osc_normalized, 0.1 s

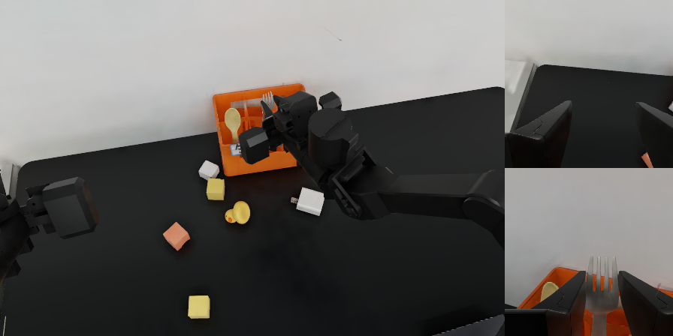R 495 -65 204, 96 24 -16, 24 -97 1, 20. L 351 301 307, 79 0 -61, 1 -100 1, 45. Camera 81 79 740, 48 -13 -87, -26 -97 0

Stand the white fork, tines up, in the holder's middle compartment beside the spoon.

[-0.002, -0.001, -0.027, -0.002, -0.012, -0.001, 0.68, 0.000, 0.000, 0.000, 0.000, 0.000, 0.000, -0.05]
